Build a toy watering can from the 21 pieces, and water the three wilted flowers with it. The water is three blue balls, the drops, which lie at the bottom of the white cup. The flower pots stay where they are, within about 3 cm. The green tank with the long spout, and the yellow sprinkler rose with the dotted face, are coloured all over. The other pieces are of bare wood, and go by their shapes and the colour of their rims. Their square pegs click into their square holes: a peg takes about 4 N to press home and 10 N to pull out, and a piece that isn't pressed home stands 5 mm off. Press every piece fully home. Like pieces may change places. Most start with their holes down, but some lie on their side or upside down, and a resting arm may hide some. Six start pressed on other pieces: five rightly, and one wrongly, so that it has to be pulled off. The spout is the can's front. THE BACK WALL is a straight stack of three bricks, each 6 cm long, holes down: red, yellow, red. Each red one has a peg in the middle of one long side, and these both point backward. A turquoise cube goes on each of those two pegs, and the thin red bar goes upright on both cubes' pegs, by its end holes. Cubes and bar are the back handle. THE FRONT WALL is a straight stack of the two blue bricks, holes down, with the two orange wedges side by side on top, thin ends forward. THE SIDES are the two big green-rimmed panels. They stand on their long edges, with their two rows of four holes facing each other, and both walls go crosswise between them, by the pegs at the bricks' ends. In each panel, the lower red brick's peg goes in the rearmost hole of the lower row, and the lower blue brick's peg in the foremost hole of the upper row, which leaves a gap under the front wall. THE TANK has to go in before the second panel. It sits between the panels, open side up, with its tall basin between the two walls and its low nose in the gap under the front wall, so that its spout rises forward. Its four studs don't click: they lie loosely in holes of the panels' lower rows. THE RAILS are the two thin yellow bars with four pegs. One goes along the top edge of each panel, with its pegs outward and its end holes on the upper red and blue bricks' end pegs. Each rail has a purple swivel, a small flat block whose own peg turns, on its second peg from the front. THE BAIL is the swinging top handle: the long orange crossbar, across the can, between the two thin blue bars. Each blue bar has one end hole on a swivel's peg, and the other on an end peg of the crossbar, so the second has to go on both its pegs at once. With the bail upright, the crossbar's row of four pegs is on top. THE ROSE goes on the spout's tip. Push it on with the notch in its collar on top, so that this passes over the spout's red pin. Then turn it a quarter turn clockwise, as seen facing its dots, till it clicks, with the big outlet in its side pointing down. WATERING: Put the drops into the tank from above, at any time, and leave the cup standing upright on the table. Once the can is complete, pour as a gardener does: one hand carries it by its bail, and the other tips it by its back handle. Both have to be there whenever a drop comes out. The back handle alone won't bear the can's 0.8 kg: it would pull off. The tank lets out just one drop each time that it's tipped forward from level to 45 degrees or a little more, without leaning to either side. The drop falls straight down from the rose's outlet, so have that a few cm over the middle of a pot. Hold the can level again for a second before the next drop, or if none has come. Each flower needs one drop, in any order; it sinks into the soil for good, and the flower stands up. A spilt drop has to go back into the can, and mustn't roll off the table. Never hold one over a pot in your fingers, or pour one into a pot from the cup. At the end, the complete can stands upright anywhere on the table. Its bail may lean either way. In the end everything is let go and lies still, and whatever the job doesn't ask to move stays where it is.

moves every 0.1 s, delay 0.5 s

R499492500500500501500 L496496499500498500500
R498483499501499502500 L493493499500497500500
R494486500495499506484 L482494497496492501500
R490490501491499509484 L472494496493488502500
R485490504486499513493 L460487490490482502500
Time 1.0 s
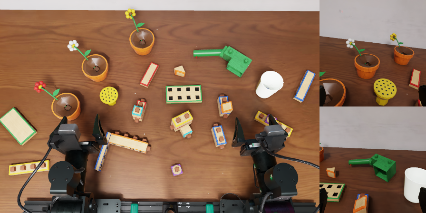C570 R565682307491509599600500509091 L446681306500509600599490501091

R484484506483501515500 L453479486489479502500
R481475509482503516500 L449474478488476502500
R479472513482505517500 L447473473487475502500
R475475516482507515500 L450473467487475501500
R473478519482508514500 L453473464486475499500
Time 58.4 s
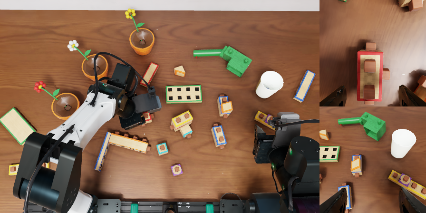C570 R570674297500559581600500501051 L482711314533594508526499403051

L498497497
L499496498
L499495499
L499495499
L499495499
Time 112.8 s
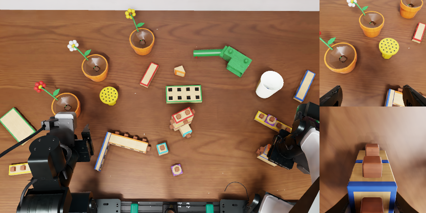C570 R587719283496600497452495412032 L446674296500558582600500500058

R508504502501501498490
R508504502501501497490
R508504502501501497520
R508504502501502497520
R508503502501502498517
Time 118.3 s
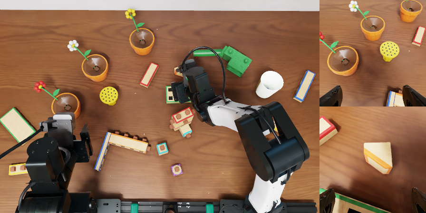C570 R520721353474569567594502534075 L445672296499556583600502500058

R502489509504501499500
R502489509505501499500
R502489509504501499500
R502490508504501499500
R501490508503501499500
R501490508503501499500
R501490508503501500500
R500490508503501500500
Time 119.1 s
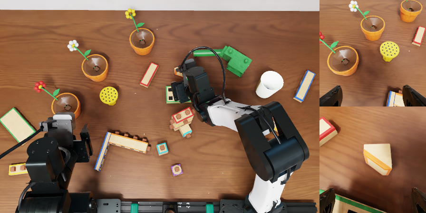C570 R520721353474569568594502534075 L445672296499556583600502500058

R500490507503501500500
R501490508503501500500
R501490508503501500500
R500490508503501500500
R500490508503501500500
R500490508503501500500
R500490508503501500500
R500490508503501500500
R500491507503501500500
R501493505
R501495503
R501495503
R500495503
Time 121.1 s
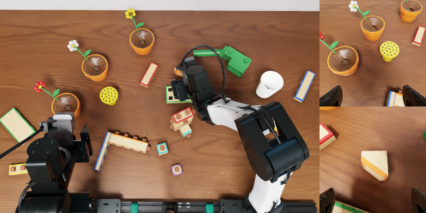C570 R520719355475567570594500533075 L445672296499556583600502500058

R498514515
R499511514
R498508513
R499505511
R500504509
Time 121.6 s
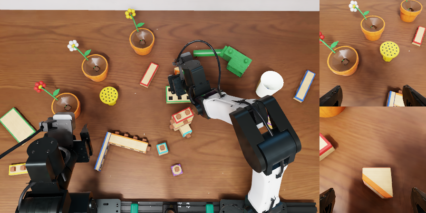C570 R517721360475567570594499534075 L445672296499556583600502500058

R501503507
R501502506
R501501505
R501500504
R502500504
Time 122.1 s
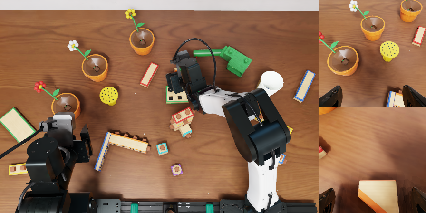C570 R516726364476568569594498534075 L445672296499556583600502500058

R502500503
R502500503
R502500503
R502500503
R502500503
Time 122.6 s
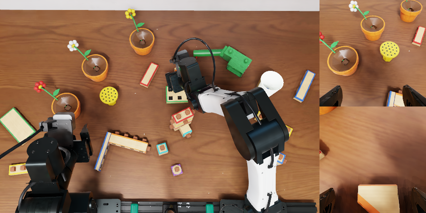C570 R516726365476568570594498534075 L445672296499556583600502500058

R501501503
R500501501
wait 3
R499500501500499501460
R500500501501499501460
R500500501500499501460
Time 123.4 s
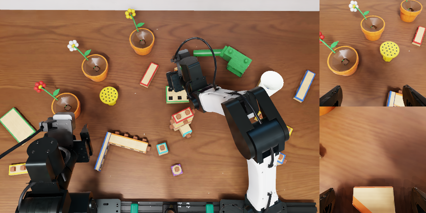C570 R517726366476567570594499534075 L445672296499556583600502500058

R501502499500500500464
R500503498499500500469
R501503498499500499469
R501503498499500499469
R501503498
R500503498
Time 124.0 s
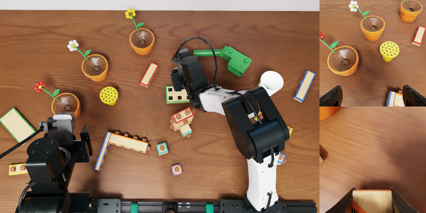C570 R516726366474566570594500535031 L445672296499556583600502500058

R501503498
R501503498
R501503498
R501503498
R501503498
R501502498
R500502498
R500502498
R500502498
R500502498
R500502498
R500502498
R500502498
R500502498
R500502499
R500502499
R500496499 L503499503500501499500
R500490500500500500490 L506499505500502498500
R500480501 L514497513499505495500
R499470501 L522494521499507492500
R498452504503500502490 L536493529498510488500
R495433509505500503490 L548493532498512484500
R494411514508500504490 L559495532496513481500
R494395516511500505490 L565498530494514480500
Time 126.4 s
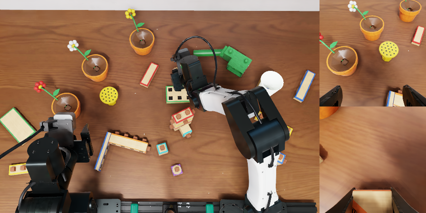C570 R516726366475568569594500535031 L446672297501556583600501498058

R503398513510502506490 L570501526492514480500
R512408508508504506490 L572503521491514480500
R530432504503507506490 L574506515490513481500
R542449502500509507490 L575507510490513482500
R555469498496512508490 L575510503489513483500
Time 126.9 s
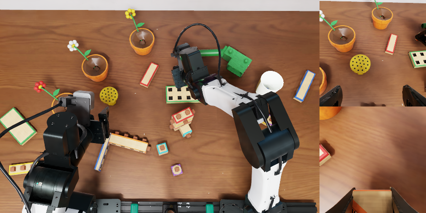C570 R517712364477574563594499535031 L465669310524556580597486481058

R561480494494514509490 L575511499488512484500
R564484489494516511490 L574515493487512486500
R564487484493516512490 L573517489487512486500
R563491475491517513490 L571520483486512487500
R561493471491518514490 L570522479485512489500
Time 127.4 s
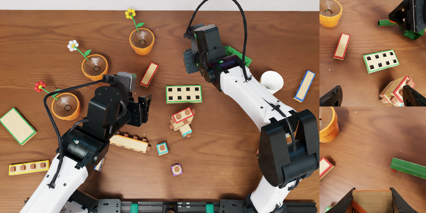C570 R528695363481577561596501528031 L491672317547557567588467466058

R558494465491520515490 L568524473485512490500
R555493461491521516490 L566524470485512490500
R551492455491522517490 L562527465485511492500
R547492452492523518490 L559529462484511493500
R542490447492525520490 L555531457484511494500
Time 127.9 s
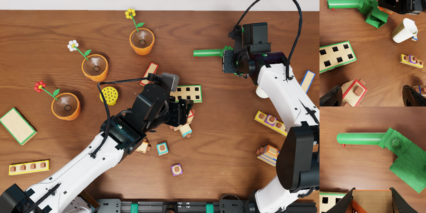C570 R561696354487587549599515499031 L523681313567556548574448457058

R537490445493527522490 L552532455484511495500
R530488442494530524490 L546531455485510496500
R525487440494532525490 L541530456485510496500
R516484439496535527490 L531525463487508497500
R510481440497537528490 L524521469489506498500
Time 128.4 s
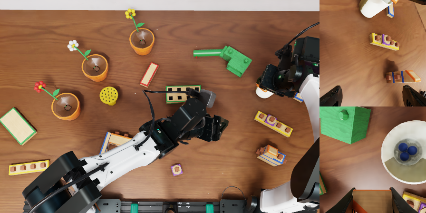C570 R585698332483593533588530462031 L548691300579555528561435455058

R501478445499540530490 L516514478492504499500
R497476451501541530490 L511509485494503499500
R492478461502541530490 L507506491495502499500
R490480469503540529490 L505504494496502499500
R490489480498535527490 L504504494497502499500
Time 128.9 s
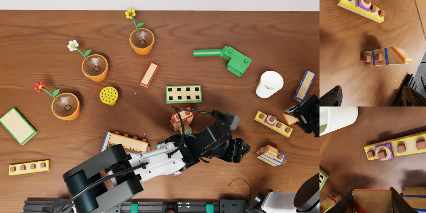C570 R596696306469590529552542425031 L562701286583555511554428457058

R492498487493531525490 L504504494497502499500
R494513494486522523490 L504505494497502499500
R495524496481517522490 L504505494497502500500
R495531497480511518490 L503506494498503500500
R496532497481507512490 L503506494498503500500
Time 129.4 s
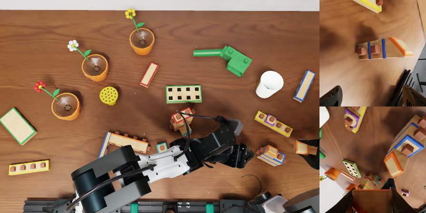C570 R593688284453575547478541412031 L565703282583555508553426460058

R495526498486503507490 L503506494497503500500
R496521497490502505490 L503506494498503500500
R496514498494502502490 L503506494498502500500
R496510498496501501490 L503506495498502500500
R496506499 L503506495498502500500
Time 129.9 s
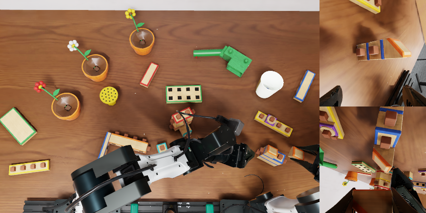C570 R592696282443571542453514413031 L565703282583555508553425460058

R497505499 L503506495498502500500
R498504500 L503506495498502500500
R497504500 L503506495498502500500
R497504500 L502505495498502500500
R497504500 L502502496
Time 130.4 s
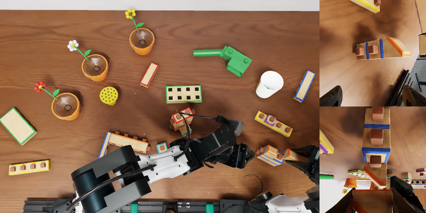C570 R591701281441571538451505413031 L565703282583555508553425460058

R497503500 L501500498
R497503500
R498503500
R498503500
R498503500
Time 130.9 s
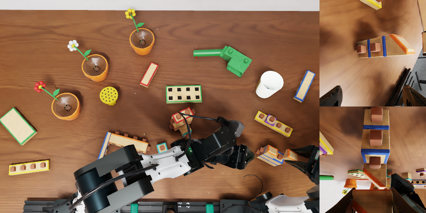C570 R591701281441571537450504413031 L565704281583555506553425460058

R497503500
R497503500
R498502500
R498502500
R498502500
R498502500
R498502500
R498502500
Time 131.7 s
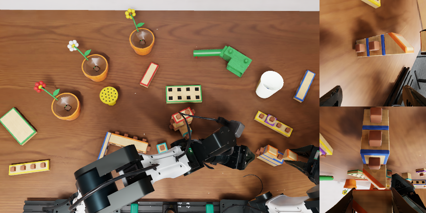C570 R591701281441571537450504413031 L566704281583555505552424460058

hold
hold
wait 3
R498502499501499499490
R496506499
R494509500502499499490
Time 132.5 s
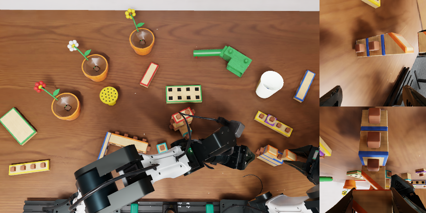C570 R590702281440571536451503413031 L566704281583555505552424460058

R494510502503498500490
R496508504
R497505505
R498504505
R498503505
R498501504
R498500503
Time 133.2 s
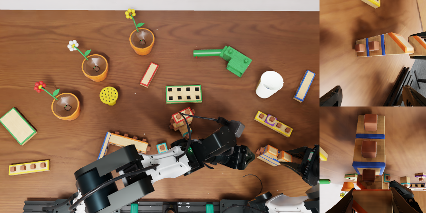C570 R589706281441572536452504413031 L566704281583555505552424460058

R498500502
R498500502
R498500502
R498500503
R499500503
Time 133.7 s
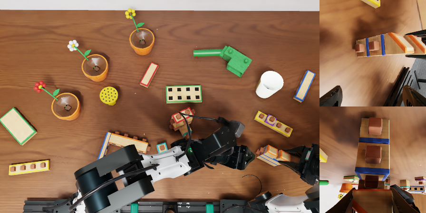C570 R588707282441573536453506412031 L566704281583555505552424460058

R499500502
R499500502
hold
hold
hold
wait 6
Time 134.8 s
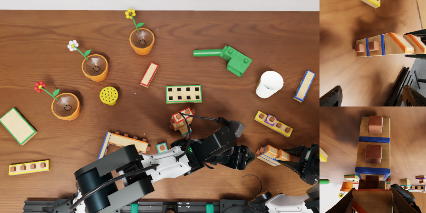C570 R588707282440571537453506412031 L566704281583555505552424460058

R500501500
R500501501
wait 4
R500502500499500501490
R499504499498500502490
R499505498498501503490
R499505498498501503490
R499505497498500503490
R499505496497500503490
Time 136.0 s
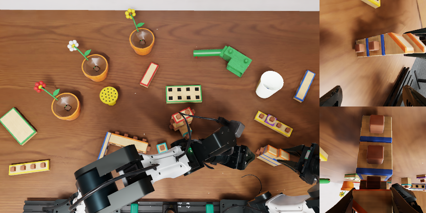C570 R588707283440571537452505412031 L566704281583555505552424460058

R500505496
R500505495
R500505495
R500505495
R500505495
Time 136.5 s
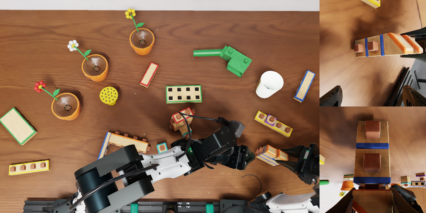C570 R587709283437569536452502412031 L566704281583555505552424460058

R500505495
R500505495
R500505495
R500505495
R500505495
R501505497498500500490
R502504499
R503504501499501500490
R504503503500502500490
R504502504500502500490
R505502506501503499490
R505502505
R504502504
R504502503
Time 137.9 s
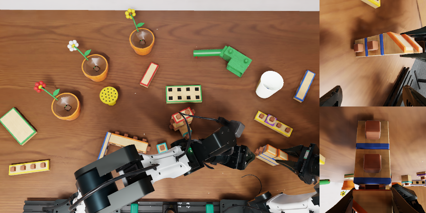C570 R587709283437568536451501413031 L566704281583555505552424460058

R504502503
R504502503502499498490
R504502503502499498490
R504502503502499498490
R504502503502499498490
